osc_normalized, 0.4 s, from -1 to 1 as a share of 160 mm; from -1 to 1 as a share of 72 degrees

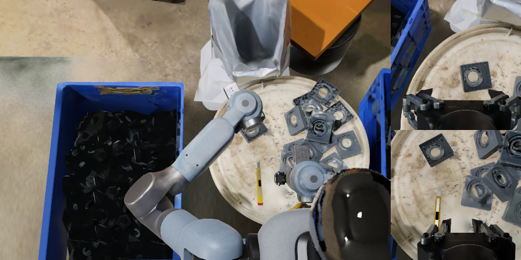R 318 -23 102, 28 5 -96, 4 -100 -4, 39. L 482 106 109, 18 -5 -98, 38 -92 12, 103. Camera -153 253 1718, 36 0 -93, 0 -100 0

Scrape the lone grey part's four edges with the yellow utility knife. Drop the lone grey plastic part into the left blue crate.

[-0.048, 0.196, -0.088, -0.013, 0.050, -0.024, 0.26, 0.129, -0.134, -0.108, 0.015, 0.067, 0.053, -1.00]
